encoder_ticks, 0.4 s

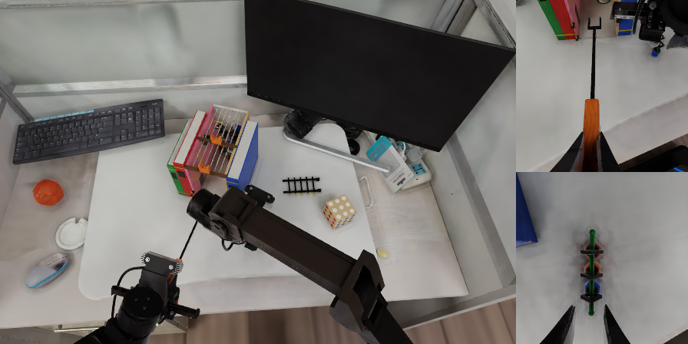R joints 52 134 126 -79 20 84, 327 34 45, 26 -17 -95, -53 -85 0, 25. L joints -41 36 33 -38 -19 -13, 213 196 112, 71 -22 -66, -31 -95 -2, 14. Camera 38 24 851, 49 -2 -87, -4 -100 0
2640,3573,3482,1149,2273,3006,25,1586,2460,2424,1616,1827,1899,14

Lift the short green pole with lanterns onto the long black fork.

2639,3572,3453,1175,2273,3007,24,1586,2460,2424,1616,1827,1899,0
